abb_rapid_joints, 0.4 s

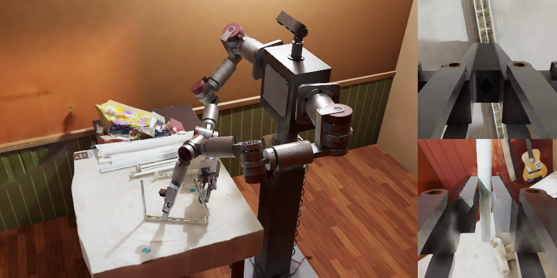R joints 149 -99 -156 -43 37 1 33, 427 213 120, 46 87 -17, 81 -49 -31, 11. L joints 2 81 24 -45 -104 52 -15, 576 163 32, 23 -16 -96, -59 -81 -1, 0. Camera 868 1472 1321, -28 -77 -56, -94 34 0
T_ROB_R: MoveAbsJ [149.4,-99.2,-156.2,-42.7,36.8,1.3,32.7], vmax, fine, tool0;
T_ROB_R: g_MoveTo 10.8;
T_ROB_L: MoveAbsJ [2.4,80.9,23.6,-45.1,-103.7,52.2,-15.0], vmax, fine, tool0;
T_ROB_L: g_MoveTo 0.0;

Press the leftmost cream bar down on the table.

T_ROB_R: MoveAbsJ [149.0,-99.1,-156.0,-42.6,36.6,1.1,32.5], vmax, fine, tool0;
T_ROB_R: g_MoveTo 0.0;
